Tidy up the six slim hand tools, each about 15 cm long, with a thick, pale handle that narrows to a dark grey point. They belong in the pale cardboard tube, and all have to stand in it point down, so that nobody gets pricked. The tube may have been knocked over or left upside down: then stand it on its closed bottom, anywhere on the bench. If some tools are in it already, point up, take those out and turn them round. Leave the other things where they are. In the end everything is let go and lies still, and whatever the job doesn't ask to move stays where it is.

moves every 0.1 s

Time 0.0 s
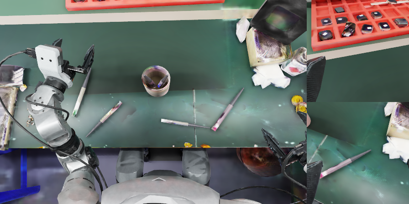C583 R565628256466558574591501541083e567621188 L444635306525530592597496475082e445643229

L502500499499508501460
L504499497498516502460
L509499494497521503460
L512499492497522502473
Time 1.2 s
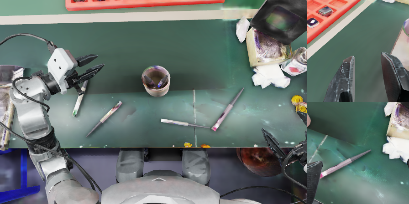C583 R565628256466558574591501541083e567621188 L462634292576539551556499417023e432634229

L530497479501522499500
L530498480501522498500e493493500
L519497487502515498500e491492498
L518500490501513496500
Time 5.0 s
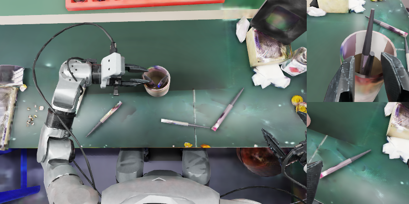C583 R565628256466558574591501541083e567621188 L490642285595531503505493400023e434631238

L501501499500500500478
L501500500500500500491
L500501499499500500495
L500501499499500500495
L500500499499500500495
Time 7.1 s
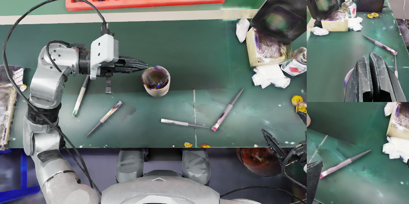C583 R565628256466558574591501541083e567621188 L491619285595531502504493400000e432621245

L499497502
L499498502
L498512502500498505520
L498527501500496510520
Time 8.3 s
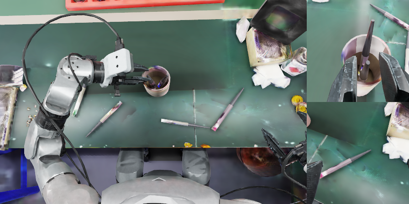C583 R565628256466558574591501541083e567621188 L491637285587549507512493401019e431624241

L501510501
L502511501
L501510501
L502510501
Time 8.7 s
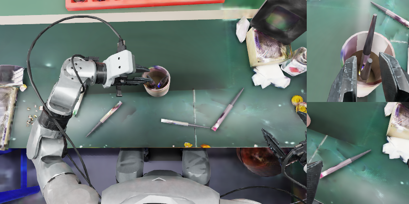C583 R565628256466558574591501541083e567621188 L491640285587549507512493401019e432626241

L502510500
L502509500
L501506500
L500504501
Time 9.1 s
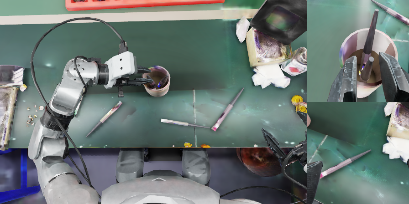C583 R565628256466558574591501541083e567621188 L492642285587549507512493401019e432626240

L500503500
L500503500
L500502500
hold
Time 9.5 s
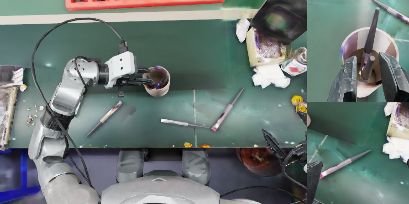C583 R565628256466558574591501541083e567621188 L492642285587549508512494401019e432627240

hold
hold
hold
L502502500
L503503500
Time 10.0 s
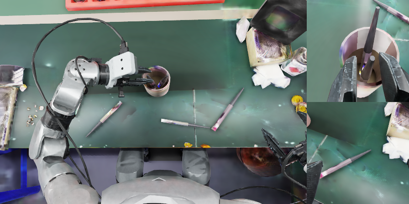C583 R565628256466558574591501541083e567621188 L492643285587549507512494401019e432627240

L502502500
hold
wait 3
L500500500500501500495
L500500500500501500495
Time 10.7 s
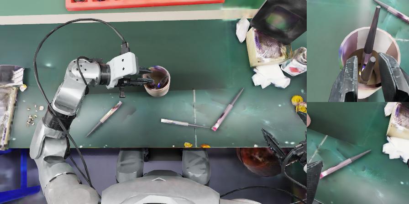C583 R565628256466558574591501541083e567621188 L492643285587549507512494401018e433627240

L500500501500500500495
L501499501500500500495
L501499500500500500495
L500499500500500500495
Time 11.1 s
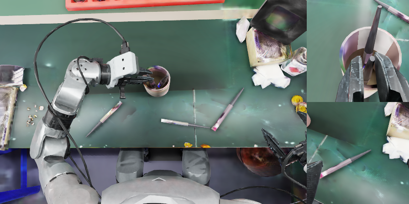C583 R565628256466558574591501541083e567621188 L492643285587549508512493401008e433627241

L500499500500500500495
L500499500500500500495
L500499500500500500495
L500499500500500500495
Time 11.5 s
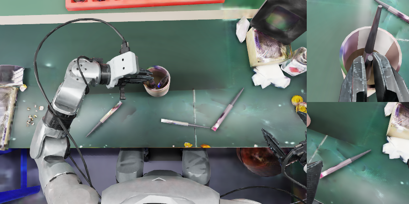C583 R565628256466558574591501541083e567621188 L492643285587549508512493401006e433627241

L500500500500500500508
hold
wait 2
L500497500
L500495500
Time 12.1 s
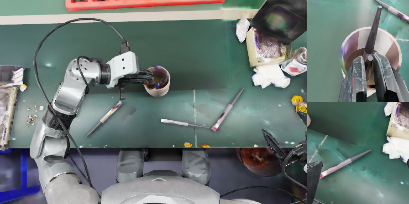C583 R565628256466558574591501541083e567621188 L492643285586550508512493401007e433627241

L500491500
L500489500
L500492499
L500496499
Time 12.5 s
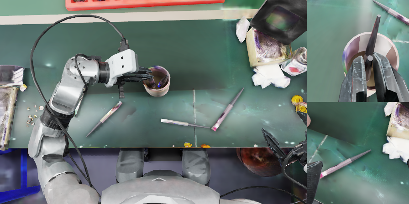C583 R565628256466558574591501541083e567621188 L492640286586550508513494401007e433625242

hold
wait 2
L500491499
L500483499
L500471499
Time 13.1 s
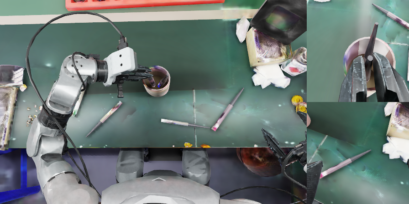C583 R565628256466558574591501541083e567621188 L492638286586550508513494401007e432624242

L499463499
L498455499
L498452498
L498450498
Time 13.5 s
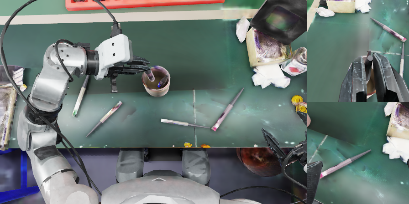C583 R565628256466558574591501541083e567621188 L492619286586550508512496401007e432615248

L498451498
L492470493499499503500
L486489487501499506500
L484506484506500512500
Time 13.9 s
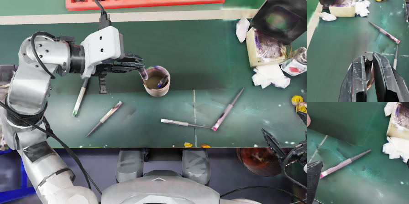C583 R565628256466558574591501541083e567621188 L489608283583554510512499401007e430606249

L486513485510502515500
L485521487512504517500
L483525489513505518500
L482526490514506517500
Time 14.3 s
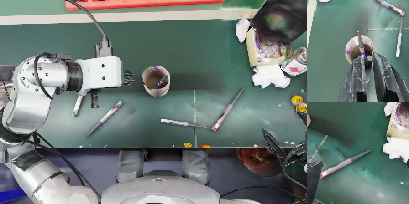C583 R565628256466558574591501541083e567621188 L483615277572568514505515401007e425605243

L482527491514506517500
L482529494514508516500
L481528497515509516500
L487517500511506510500e491498482
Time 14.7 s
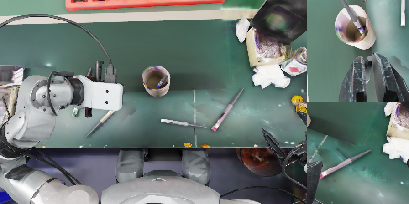C583 R565628256466558574591501541083e567621188 L476626273560578518491530405007e420606235

L489514502511506508500e493497484
L489517502509506508500
L488521501508506509500
L491512503506504506500
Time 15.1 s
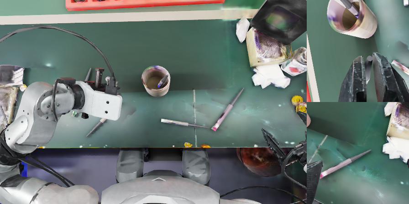C583 R565628256466558574591501541083e567621188 L473631273554581522480538410007e418605230

L492510503505503505500
L492511503504502505500
L491512503504502506500
L492511503503502505500
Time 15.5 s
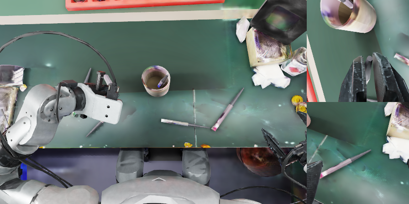C583 R565628256466558574591501541083e567621188 L472634273551583524473541413007e417605228

L492510503503502505500
L492510503503501504500
L492510503503501504500
L493509503502500503500
